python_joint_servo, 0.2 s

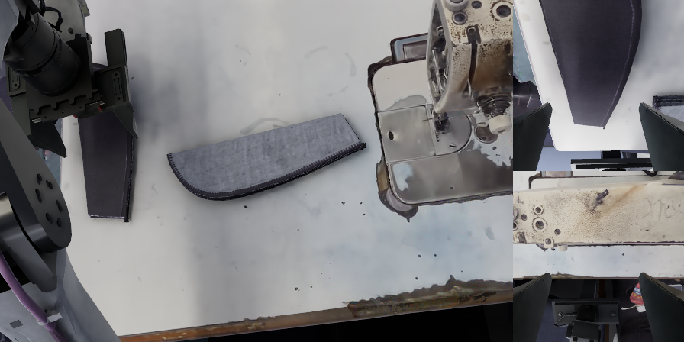R joints -12 86 111 -86 -6 -9, 280 -234 310, 49 0 -87, -1 -100 -1, 87. L joints 13 120 93 -63 3 8, 353 270 43, 1 -5 -100, 10 -99 5, 87. Camera 9 2 727, 36 11 -92, -9 -98 -15
right.servo_j([-0.202, 1.494, 1.939, -1.508, -0.099, -0.155])
right.gripper.move(0.087)
left.servo_j([0.224, 2.101, 1.626, -1.102, 0.048, 0.133])
left.gripper.move(0.087)

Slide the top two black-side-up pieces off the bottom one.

left.servo_j([0.208, 2.159, 1.707, -1.118, 0.033, 0.109])
